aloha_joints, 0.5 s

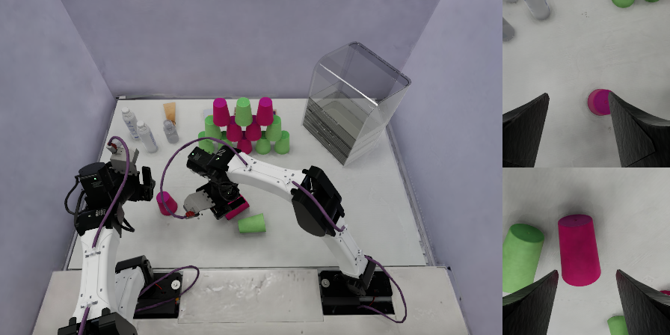R joints 59 127 110 -67 -7 -69, 242 68 87, -5 15 -99, 79 61 5, 62. L joints 15 43 33 -22 23 13, 266 318 174, 86 -16 -49, -18 -98 0, 66. Camera -168 1 946, 53 -1 -85, -1 -100 0
[0.256, 0.754, 0.583, -0.385, 0.393, 0.232, 0.76, 1.034, 2.211, 1.923, -1.176, -0.126, -1.199, 0.72]

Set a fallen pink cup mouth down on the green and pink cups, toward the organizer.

[0.271, 0.743, 0.549, -0.390, 0.443, 0.265, 0.76, 1.046, 2.237, 1.969, -1.247, -0.148, -1.236, 0.72]
